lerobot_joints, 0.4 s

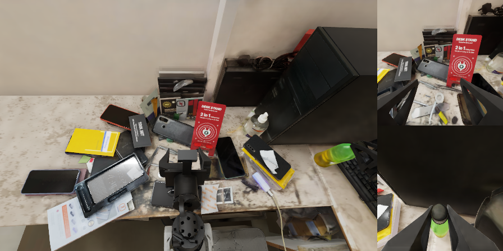R joints 33 -14 -10 129 -15 -28 8, 437 -291 164, 93 14 -35, 14 -99 -1, 30. L joints -31 4 2 -126 3 27 1, 447 239 130, 93 -2 -36, -2 -100 -1, 89. Camera 289 261 586, 48 -8 -88, -5 -100 6
{"right_j1.pos": 32.7, "right_j2.pos": -14.2, "right_j3.pos": -10.5, "right_j4.pos": 129.5, "right_j5.pos": -15.2, "right_j6.pos": -28.1, "right_j7.pos": 8.1, "right_grip.pos": 33, "left_j1.pos": -30.7, "left_j2.pos": 3.5, "left_j3.pos": 2.1, "left_j4.pos": -126.5, "left_j5.pos": 3.2, "left_j6.pos": 26.7, "left_j7.pos": 1.2, "left_grip.pos": 99}

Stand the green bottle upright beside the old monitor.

{"right_j1.pos": 32.9, "right_j2.pos": -14.2, "right_j3.pos": -10.2, "right_j4.pos": 128.8, "right_j5.pos": -14.8, "right_j6.pos": -27.5, "right_j7.pos": 8.0, "right_grip.pos": 22, "left_j1.pos": -30.7, "left_j2.pos": 3.5, "left_j3.pos": 2.1, "left_j4.pos": -126.5, "left_j5.pos": 3.2, "left_j6.pos": 26.7, "left_j7.pos": 1.2, "left_grip.pos": 99}
